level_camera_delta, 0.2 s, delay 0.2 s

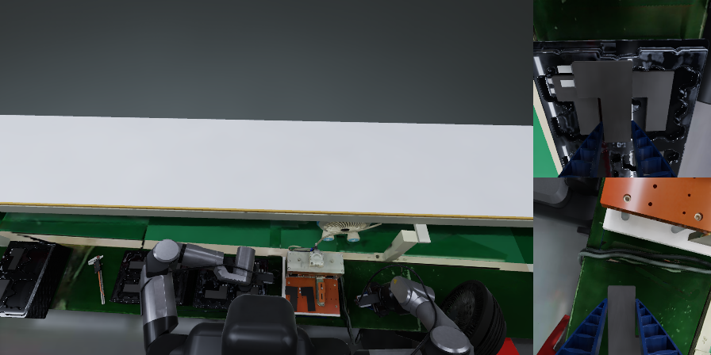R 405 1236 108, -25 97 -4, -20 -1 98, 31. L -99 1247 193, -1 100 0, -6 0 -100, 31. Camera 1374, -1 87 49, 100 1 0

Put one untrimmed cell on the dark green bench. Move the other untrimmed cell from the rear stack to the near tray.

R525587496499499501486 L500500500500500500486
